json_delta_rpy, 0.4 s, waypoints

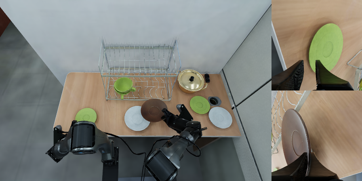R 179 -135 102, 52 41 -75, -49 -58 -65, 6. L 123 334 44, 67 -10 -74, 73 -8 67, 21. Camera -141 29 936, 51 -1 -86, 1 -100 1

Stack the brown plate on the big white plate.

{"right": {"position": {"x": 1.5, "y": 83.7, "z": -39.3}, "rotation": {"roll": 5.9, "pitch": 0.2, "yaw": 19.5}, "grip": 0.00}, "left": {"position": {"x": 0.1, "y": 0.0, "z": -0.1}, "rotation": {"roll": 0.0, "pitch": 0.1, "yaw": 0.0}, "grip": 0.20}}
